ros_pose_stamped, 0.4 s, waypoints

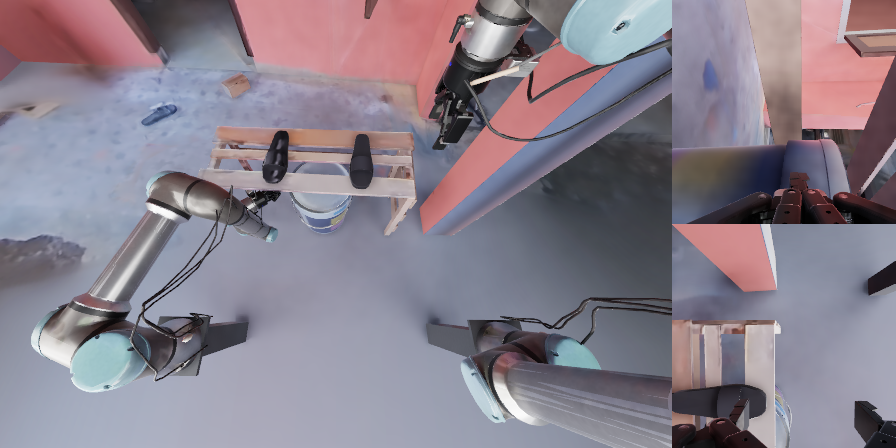R 482 -217 810, 0 1 -100, -100 6 0, 88. L 676 272 283, 64 -76 -11, 7 -9 99, 0. Camera 104 4 1178, 38 1 -92, 1 -100 -1
right_pose: {position: {x: 0.4822, y: -0.2171, z: 0.8097}, orientation: {x: -0.684, y: 0.729, z: 0.001, w: 0.004}}
right_gripper: {position: 0.0876}
left_pose: {position: {x: 0.6760, y: 0.2718, z: 0.2826}, orientation: {x: 0.700, y: 0.253, z: 0.229, w: 0.627}}
left_gripper: {position: 0.0000}

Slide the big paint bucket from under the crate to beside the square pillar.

right_pose: {position: {x: 0.4827, y: -0.2169, z: 0.8095}, orientation: {x: -0.685, y: 0.728, z: 0.001, w: 0.003}}
right_gripper: {position: 0.0874}
left_pose: {position: {x: 0.6760, y: 0.2679, z: 0.2845}, orientation: {x: 0.699, y: 0.253, z: 0.231, w: 0.628}}
